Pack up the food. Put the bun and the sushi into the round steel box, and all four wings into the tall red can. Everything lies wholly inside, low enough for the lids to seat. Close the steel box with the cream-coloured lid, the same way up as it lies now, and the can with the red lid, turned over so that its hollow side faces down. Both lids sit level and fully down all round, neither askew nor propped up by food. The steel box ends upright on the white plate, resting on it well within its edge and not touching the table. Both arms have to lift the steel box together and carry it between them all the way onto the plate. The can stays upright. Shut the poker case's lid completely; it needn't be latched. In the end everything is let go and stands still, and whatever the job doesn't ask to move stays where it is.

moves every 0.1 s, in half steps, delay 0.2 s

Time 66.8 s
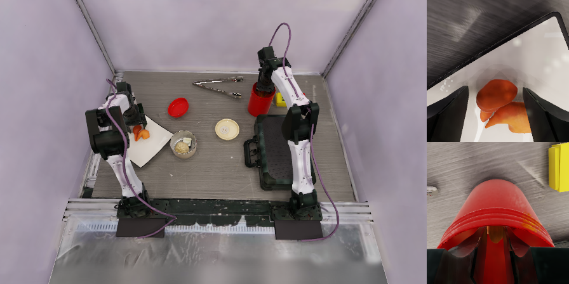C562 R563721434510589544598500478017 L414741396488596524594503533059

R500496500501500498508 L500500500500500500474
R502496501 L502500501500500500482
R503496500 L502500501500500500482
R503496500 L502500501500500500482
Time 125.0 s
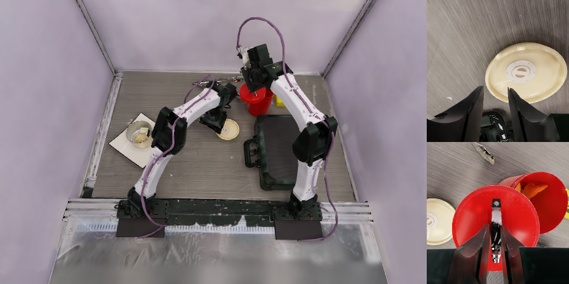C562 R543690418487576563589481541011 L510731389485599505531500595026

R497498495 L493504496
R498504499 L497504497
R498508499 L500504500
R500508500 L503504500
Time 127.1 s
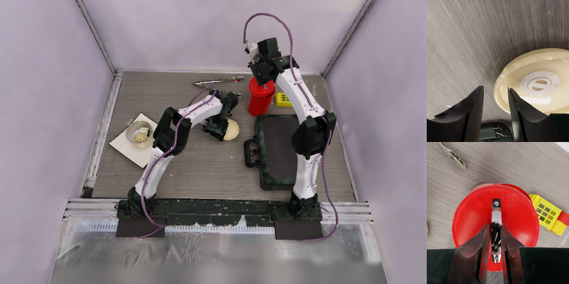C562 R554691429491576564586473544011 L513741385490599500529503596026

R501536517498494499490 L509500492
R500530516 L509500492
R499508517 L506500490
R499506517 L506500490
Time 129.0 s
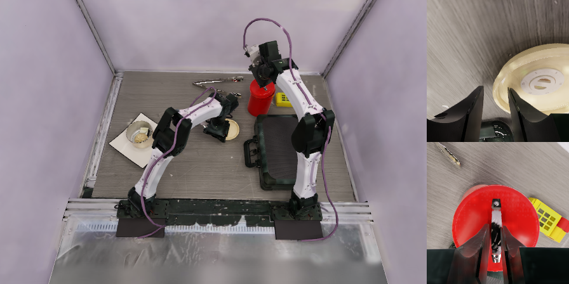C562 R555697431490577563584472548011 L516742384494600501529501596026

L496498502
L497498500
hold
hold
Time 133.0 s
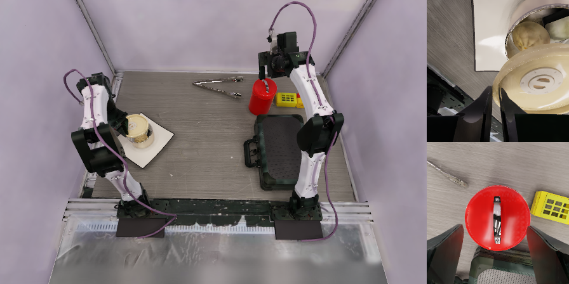C562 R562686433486573567598499521070 L414708370490599494549510587006

R505488473 L499498507
R502486479 L502500504
R503482481
R503480484
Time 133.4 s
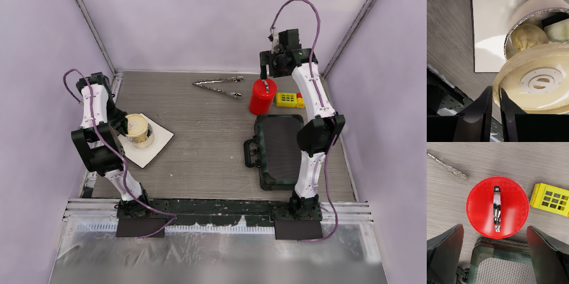C562 R563684430487575565598499521070 L414708371490599495549509587006

R502482486
R502484488
R500490494
hold
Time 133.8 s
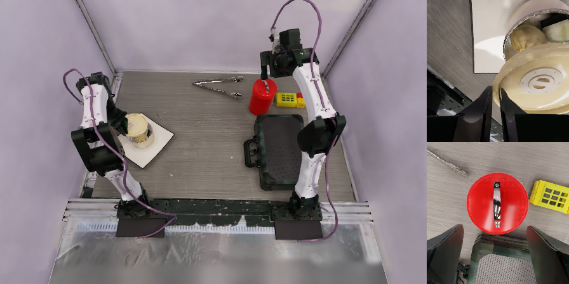C562 R563683428487575565598499521070 L413708371490599495549509587006

R499508502
R499510502
R500510503
R499510502
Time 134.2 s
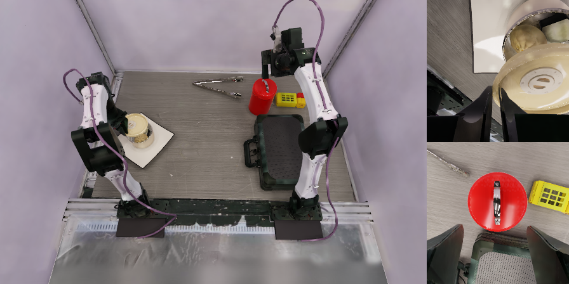C562 R563681427486574566598499521070 L414708371490599495549509587006

R499510502
R500508503
R500508503
R500508503
R500508503
R501522527497500500460 L498522499492500504494
R503536552497500500460 L497542500484500507494
R504554585499500502460 L496554502481500507494
R509568601498500499468 L496558499481500507494
R507566585498500499473 L498550496486500507494
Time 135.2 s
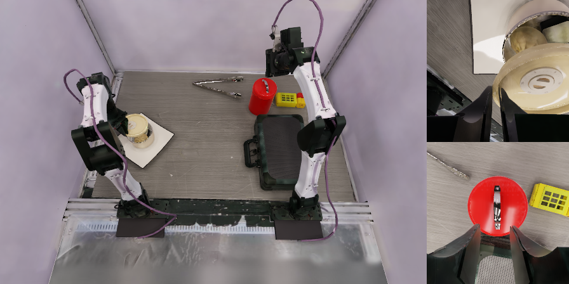C562 R563683431486574566598500521030 L413710372490599493548511587006

R504554564500498497489 L498540496492500506494
R502544528 L502532501498500506494
R500530516 L505526507500500503494
R499530510 L506524508503500500494
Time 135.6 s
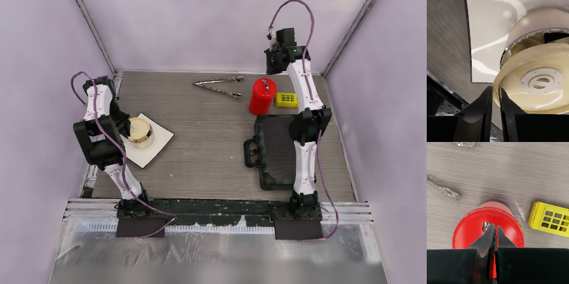C562 R564695443487576564598501519000 L413717373489599489548515586006

R502520507507496498500 L508524506504500498494
R503498505508496499500 L507530501508500494494
R504508501 L507532495513500490494
R503516497500496497500 L502530494520500488494
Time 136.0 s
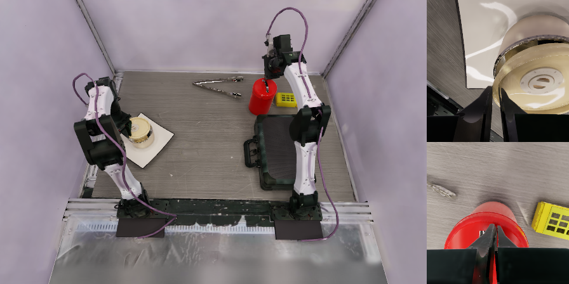C562 R564703444487577562598501519000 L413719374489599492548513587006

R505526491494496495500 L501526490522502487494
R505526491491498495500 L500518494516502490494
R505526491491498495500 L497510497510504495494
R505524491491496495500 L498504496504504498494
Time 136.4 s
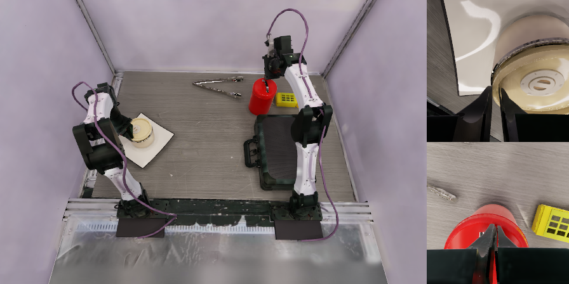C562 R564703444486576564598502519000 L415723374495600500547503588007

R505526491491496495500 L498502496
R503508497497498495500 L498502493
R503492503503498497500 L498502493
R503460497 L498502493
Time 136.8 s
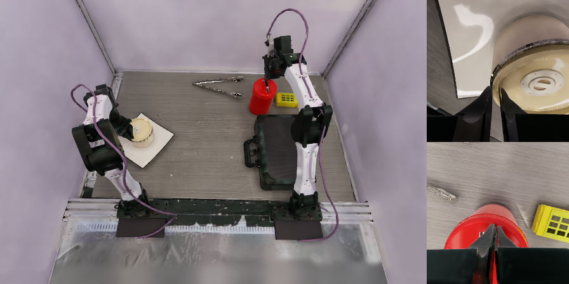C562 R564703444486576564598502519000 L415724374496600502548500588007

R502428491505498497500 L498500493
R502400452505498497500 L498500493
R500392413505498497500 L500500494
R504412393498498496540 L500500494
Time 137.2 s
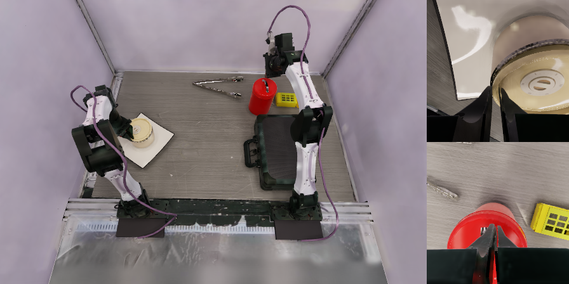C562 R564697444486575565598502519000 L414724374497600503549499587007

R500402398504498498540 L501500496
R493414440511498499540 L501500496
R494450466508498499532
R495482488504500498529
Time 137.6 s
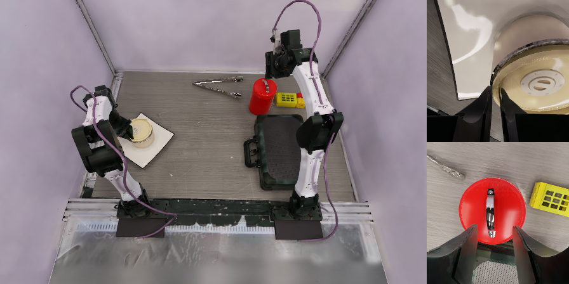C562 R565686431486576563598502520040 L414724374497600503549499587007

R497496495500500497517
R495492496
R495488496
R496486499
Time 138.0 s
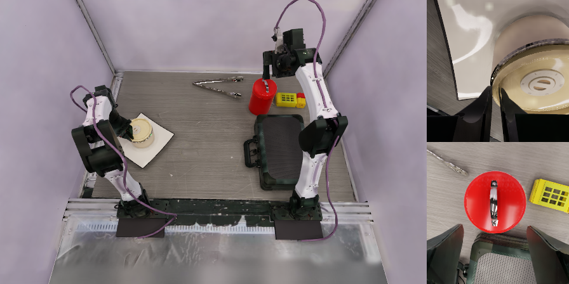C562 R565684428485575564598502521070 L414724374497600503549499587007

R497486500
R500486503
R503486503
R502486501
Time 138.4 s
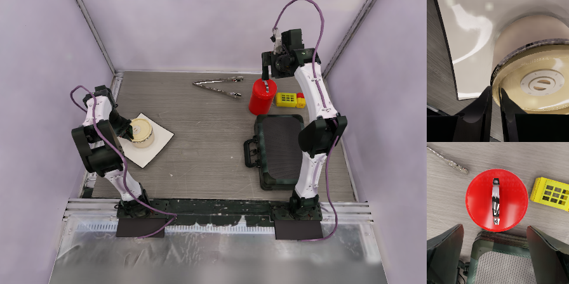C562 R564684427486576563598501521070 L414724374497600503549499587007

R502490501
R502494501
R500494500
R500496500
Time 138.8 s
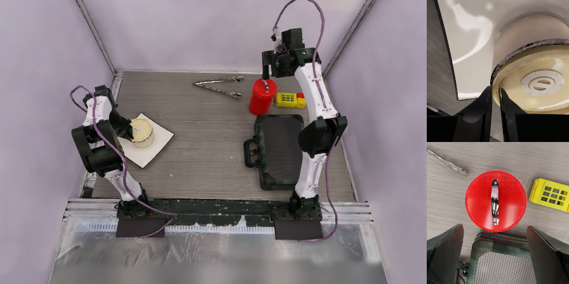C562 R564683428486575564598500521070 L414724374497600503549499587007

hold
hold
L498500499499500502516
L500500500500500500516
L500500500500500500515
